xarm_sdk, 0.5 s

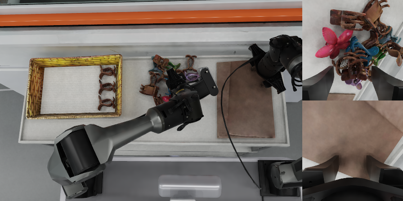R 310 -270 -60, 4 2 -100, 90 44 4, 51. L 252 -17 2, 44 5 -90, 81 42 42, 60. Camera 3 0 846, 25 8 -96, -2 -100 -9
right.set_servo_cartesian([309.5, -269.7, -59.5, 177.7, 0.0, 116.0])
right.set_gripper_position(505)
left.set_servo_cartesian([251.8, -17.1, 2.1, 154.9, 8.5, 113.5])
left.set_gripper_position(592)

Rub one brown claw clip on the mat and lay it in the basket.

right.set_servo_cartesian([299.8, -272.2, -61.5, 179.5, -0.1, 117.4])
right.set_gripper_position(493)
left.set_servo_cartesian([258.2, -16.4, -5.1, 154.4, 9.1, 113.8])
left.set_gripper_position(540)
